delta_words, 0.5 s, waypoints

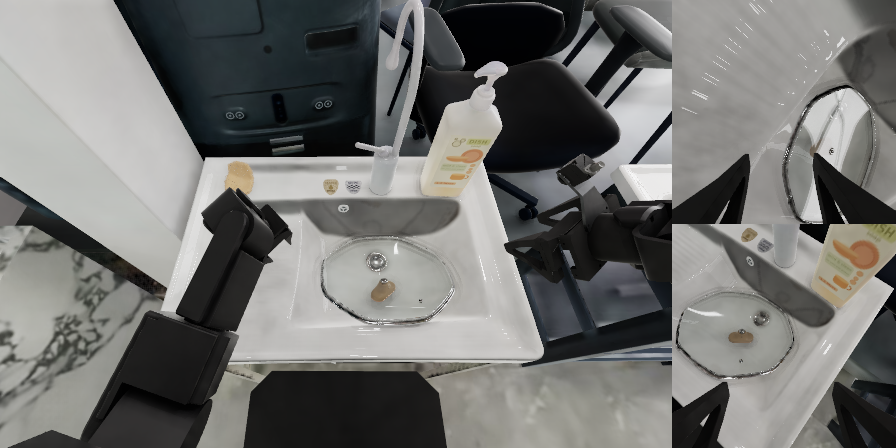R 287 389 214, -37 79 49, 79 -1 61, 79. L -120 554 268, 27 96 10, 72 -27 64, 48. Base. Camera 568, 0 86 51, 100 0 0

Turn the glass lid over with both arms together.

R right 0 open 1 L right 88 down 30 near 90 tipnear 9 ccw 11 tipright 14 close 1 B500500501
